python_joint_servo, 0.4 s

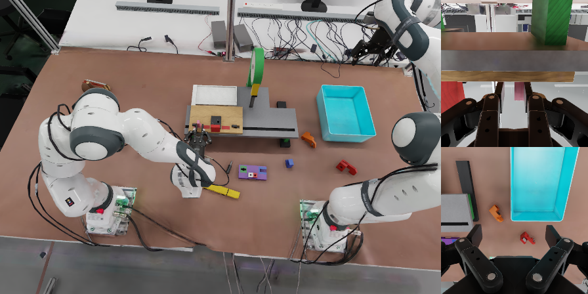R joints 0 2 -5 -93 0 91 -5, 549 -569 427, -8 -1 -100, 3 -100 0, 88. L joints -46 30 -30 -138 109 82 19, 363 111 164, 100 1 0, -1 100 0, 25. Camera -163 -22 1113, 41 2 -91, 7 -100 1
right.servo_j([0.004, 0.036, -0.079, -1.627, -0.007, 1.596, -0.085])
right.gripper.move(0.088)
left.servo_j([-0.810, 0.524, -0.526, -2.416, 1.903, 1.424, 0.325])
left.gripper.move(0.025)

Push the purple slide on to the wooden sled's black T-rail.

left.servo_j([-0.832, 0.507, -0.543, -2.434, 1.845, 1.399, 0.317])
left.gripper.move(0.024)
